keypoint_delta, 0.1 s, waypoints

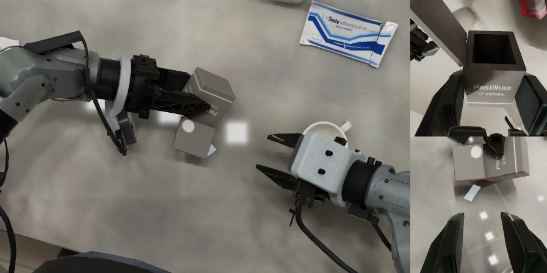R 111 625 35, -75 59 31, 40 2 92, 32. L 24 650 112, 94 32 -10, -18 72 67, 42. Camera 710, 5 99 9, 100 -5 0

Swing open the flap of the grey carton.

R500500500499500496503500505 L500499502503492492499507507
